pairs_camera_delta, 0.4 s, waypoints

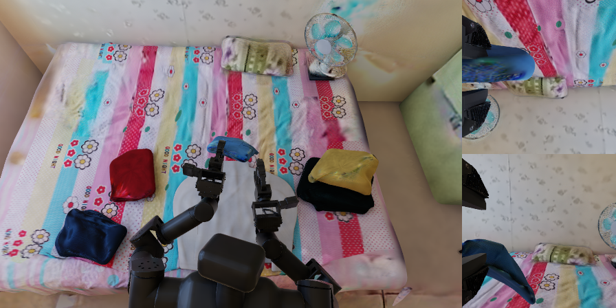R 112 42 1125, -9 -82 56, -3 56 82, 58. L -38 -29 1215, 18 -62 76, 9 -76 -64, 36. Camera 1325, 2 -49 -87

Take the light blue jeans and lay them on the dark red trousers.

R: position x=+48 y=+21 z=-8 rotation rx=-11.9 ry=+1.2 rz=-0.6 grip=+20 | L: position x=-92 y=-5 z=-7 rotation rx=+2.2 ry=-3.0 rz=-4.7 grip=-36
